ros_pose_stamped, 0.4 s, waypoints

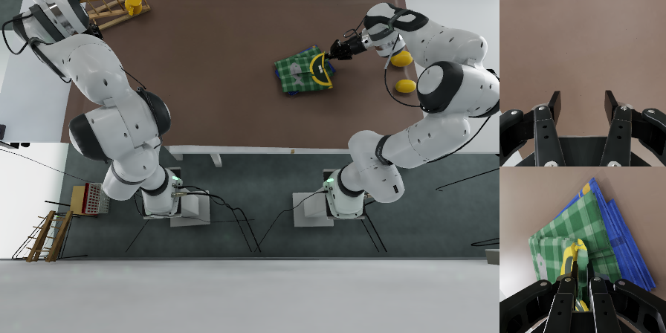R 536 -328 72, 7 69 -72, -2 -72 -70, 12. L 411 577 230, -1 0 -100, 98 -21 -1, 51. Camera -237 15 1139, 25 0 -97, 1 -100 0
right_pose: {position: {x: 0.5358, y: -0.3278, z: 0.0724}, orientation: {x: -0.926, y: 0.023, z: -0.028, w: 0.375}}
right_gripper: {position: 0.0118}
left_pose: {position: {x: 0.4105, y: 0.5766, z: 0.2303}, orientation: {x: -0.778, y: -0.628, z: 0.001, w: 0.003}}
left_gripper: {position: 0.0506}

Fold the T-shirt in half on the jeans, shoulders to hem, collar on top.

right_pose: {position: {x: 0.5387, y: -0.3257, z: 0.0693}, orientation: {x: -0.923, y: 0.026, z: -0.027, w: 0.382}}
right_gripper: {position: 0.0001}
left_pose: {position: {x: 0.4108, y: 0.5765, z: 0.2303}, orientation: {x: -0.778, y: -0.629, z: 0.001, w: 0.003}}
left_gripper: {position: 0.0510}
